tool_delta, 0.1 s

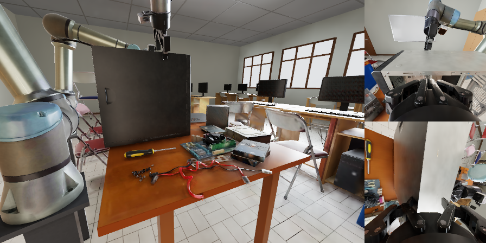R -99 -154 747, -9 78 62, -43 -59 68, 82. L -149 -115 875, 36 37 -85, -92 0 -39, 0. Camera 271, 0 24 97, 100 0 0

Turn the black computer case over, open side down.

R499515504500500500501 L496500487500500500501
